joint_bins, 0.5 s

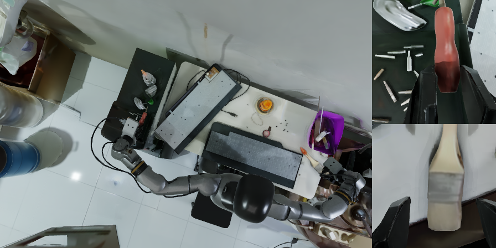R joints -31 -80 37 46 20 -13 80, 225 -380 62, 9 22 -97, 90 -44 -1, 53. L joints 77 80 78 41 -54 20 -79, 112 481 196, 71 -6 -70, -6 -100 1, 18. Camera 75 248 1243, 10 5 -99, 35 -94 -1

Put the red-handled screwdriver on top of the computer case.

130 127 128 128 129 128 127 168 130 130 128 131 127 127 126 0
